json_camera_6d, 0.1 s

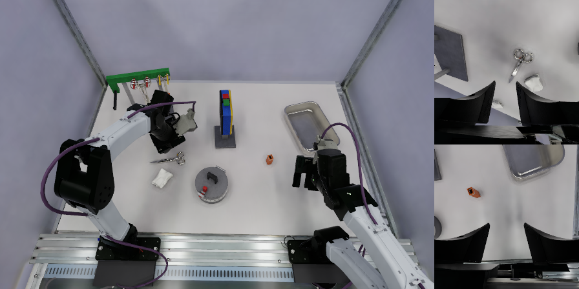R 308 107 810, 6 -24 97, 100 6 -4, 84. L -196 0 899, 15 26 95, 45 84 -30, 48. Camera 854, -1 -52 -85
{"right": {"position": [0.308, 0.107, 0.810], "rotation": [0.050, -0.970, -0.240, 0.997, 0.062, -0.044], "gripper": 0.084}, "left": {"position": [-0.196, 0.000, 0.899], "rotation": [0.882, -0.471, -0.008, 0.447, 0.843, -0.300], "gripper": 0.048}}

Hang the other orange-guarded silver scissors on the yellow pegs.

{"right": {"position": [0.308, 0.107, 0.810], "rotation": [0.050, -0.969, -0.240, 0.997, 0.062, -0.044], "gripper": 0.084}, "left": {"position": [-0.190, 0.018, 0.890], "rotation": [0.974, -0.211, 0.077, 0.222, 0.853, -0.472], "gripper": 0.048}}
